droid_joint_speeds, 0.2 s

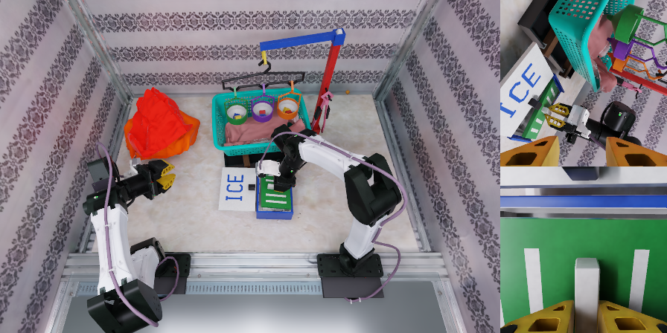R joints 32 103 72 -57 -19 -55, 252 -82 83, -13 29 -95, 99 -2 -14, 12. L joints 23 46 41 -46 61 -60, 227 242 233, 62 -68 -39, 48 -6 88, 26. Camera -164 -4 945, 50 2 -87, 0 -100 -2

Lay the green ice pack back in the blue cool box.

[0.15, -0.04, -0.12, 0.16, 0.26, 0.15, 1.00, 0.00, 0.00, 0.00, 0.00, 0.00, 0.00, 0.72]
